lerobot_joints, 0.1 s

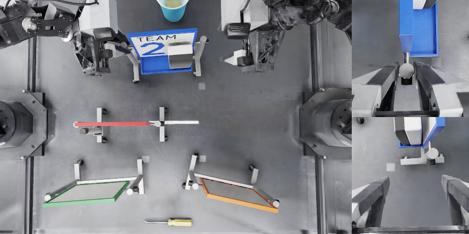R joints -33 -11 21 17 55 -42, 165 -106 229, 0 50 -86, 100 4 3, 56. L joints 34 -10 32 -27 39 47, 175 108 172, 5 -57 -82, -100 -8 0, 14. Camera -7 -9 722, 4 0 -100, 0 -100 0
{"right_j1.pos": -32.6, "right_j2.pos": -11.4, "right_j3.pos": 20.6, "right_j4.pos": 17.5, "right_j5.pos": 55.2, "right_j6.pos": -42.0, "right_grip.pos": 99, "left_j1.pos": 34.5, "left_j2.pos": -9.7, "left_j3.pos": 32.0, "left_j4.pos": -26.8, "left_j5.pos": 39.3, "left_j6.pos": 47.4, "left_grip.pos": 25}

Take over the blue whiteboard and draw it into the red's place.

{"right_j1.pos": -35.6, "right_j2.pos": -9.9, "right_j3.pos": 21.8, "right_j4.pos": 21.2, "right_j5.pos": 53.6, "right_j6.pos": -46.4, "right_grip.pos": 100, "left_j1.pos": 35.1, "left_j2.pos": -7.7, "left_j3.pos": 29.8, "left_j4.pos": -28.9, "left_j5.pos": 41.1, "left_j6.pos": 51.2, "left_grip.pos": 0}
